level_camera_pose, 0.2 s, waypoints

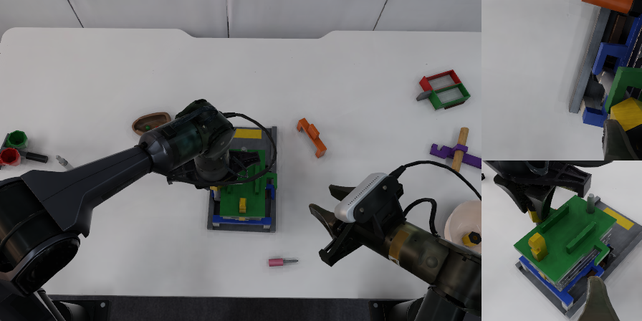R 138 601 178, -57 58 58, 74 6 67, 40. L -48 709 251, -1 100 0, 97 1 23, 25. Camera 858, 0 92 38, 100 0 0
R534650295443558558574506567040 L488677313499600500597501523025

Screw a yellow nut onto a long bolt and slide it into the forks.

R534650295443559558574506567040 L488677315499600504597500522000
